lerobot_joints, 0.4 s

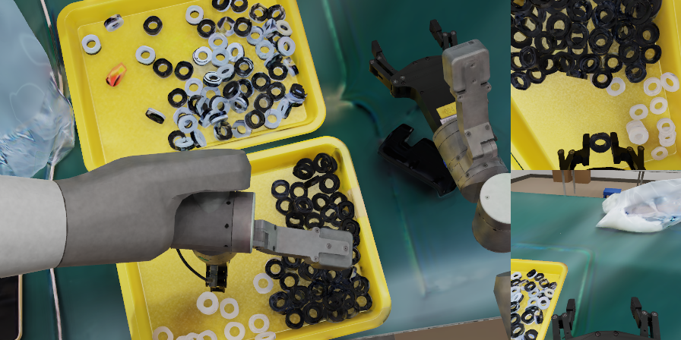R joints -19 11 2 -119 10 25 4, 465 -245 141, 95 11 -28, 12 -99 3, 70. L joints -102 17 123 -113 -66 57 -21, 270 37 54, 0 0 -100, -96 28 0, 26. Camera 122 27 1098, 23 -5 -97, -22 -97 0
{"right_j1.pos": -19.5, "right_j2.pos": 11.2, "right_j3.pos": 1.6, "right_j4.pos": -119.3, "right_j5.pos": 9.7, "right_j6.pos": 25.4, "right_j7.pos": 4.0, "right_grip.pos": 100, "left_j1.pos": -101.9, "left_j2.pos": 17.2, "left_j3.pos": 123.0, "left_j4.pos": -113.0, "left_j5.pos": -66.0, "left_j6.pos": 56.9, "left_j7.pos": -20.6, "left_grip.pos": 37}

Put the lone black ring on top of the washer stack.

{"right_j1.pos": -19.5, "right_j2.pos": 11.2, "right_j3.pos": 1.6, "right_j4.pos": -119.3, "right_j5.pos": 9.7, "right_j6.pos": 25.4, "right_j7.pos": 4.0, "right_grip.pos": 100, "left_j1.pos": -106.0, "left_j2.pos": 19.4, "left_j3.pos": 125.0, "left_j4.pos": -120.8, "left_j5.pos": -73.6, "left_j6.pos": 56.6, "left_j7.pos": -13.2, "left_grip.pos": 26}
